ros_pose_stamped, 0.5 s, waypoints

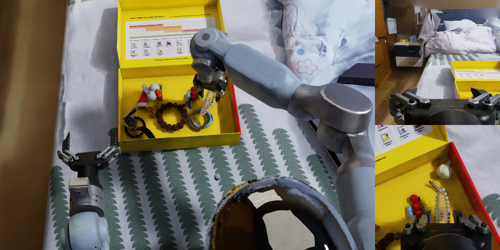R 644 -142 37, 12 -7 -99, -55 -83 0, 42. L 545 205 179, 96 -14 -24, -15 -99 -1, 103. Camera -41 104 1223, 46 -12 -88, -25 -97 0
right_pose: {position: {x: 0.6442, y: -0.1419, z: 0.0372}, orientation: {x: 0.955, y: -0.289, z: 0.067, w: 0.018}}
right_gripper: {position: 0.0415}
left_pose: {position: {x: 0.5451, y: 0.2053, z: 0.1794}, orientation: {x: 0.784, y: -0.064, z: 0.617, w: 0.041}}
left_gripper: {position: 0.1034}

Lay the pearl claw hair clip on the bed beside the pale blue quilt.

right_pose: {position: {x: 0.6464, y: -0.1429, z: 0.0393}, orientation: {x: 0.954, y: -0.291, z: 0.068, w: 0.019}}
right_gripper: {position: 0.0178}
